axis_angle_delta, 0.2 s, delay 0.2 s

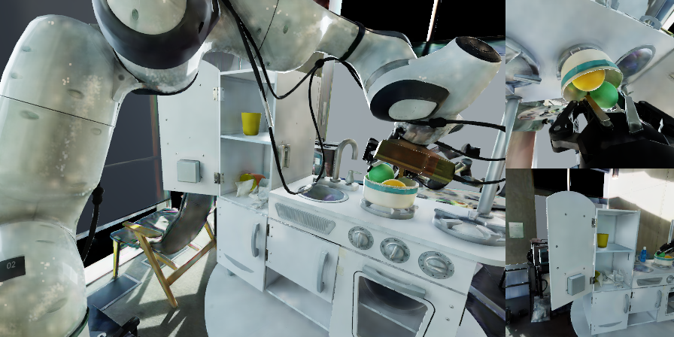R 620 -379 547, 61 27 -74, -9 96 28, 62. Camera -84 -362 699, 85 46 -24, 48 -87 3

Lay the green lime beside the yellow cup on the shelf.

position: -0.1 0.2 2.7; rotation: 0.00 0.95 -0.31 0.2; gripper: 2.2
